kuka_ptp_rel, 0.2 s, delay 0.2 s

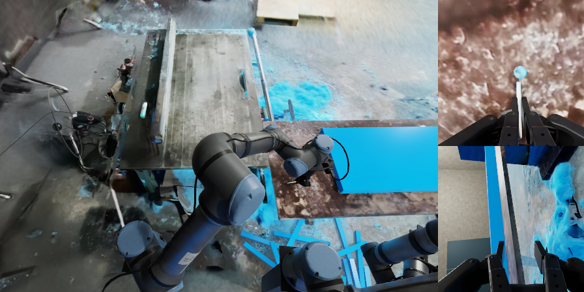R joints -164 -155 -123 81 136 77, 205 -800 679, 87 -44 -20, -18 9 -98, 40. L joints -138 -131 -81 -58 90 29, 376 -314 690, 0 1 -100, -98 -21 0, 6. Camera -179 24 1732, 56 4 -83, 10 -99 2

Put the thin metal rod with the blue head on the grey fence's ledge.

L: PTP_REL {A1 1.87, A2 3.59, A3 -1.86, A4 -1.98, A5 0.01, A6 -0.91}
L: GRIP(0.0)
